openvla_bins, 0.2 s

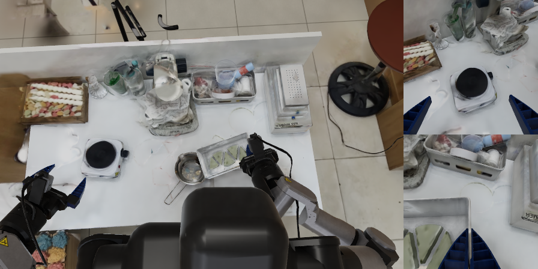R 169 40 1135, -15 -49 86, 95 -32 -1, 2. L -406 124 996, 29 -56 78, 93 37 -8, 102. Camera 1235, 1 -31 -95

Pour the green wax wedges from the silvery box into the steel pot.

104 106 119 140 136 86 0 128 128 128 128 128 128 255
